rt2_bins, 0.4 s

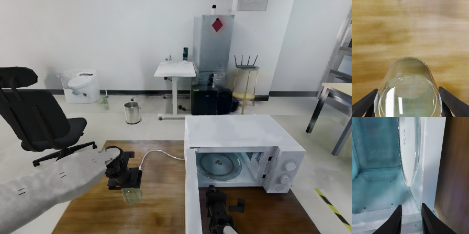R 634 -91 80, 98 -1 -21, -21 0 -98, 24. L 623 239 120, 30 -9 -95, -3 -100 8, 69. Base. Camera 148 60 692, 88 -1 -48, -1 -100 0

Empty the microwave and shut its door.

0 128 128 128 128 127 128 190 134 141 85 144 140 131 103 128 128 128
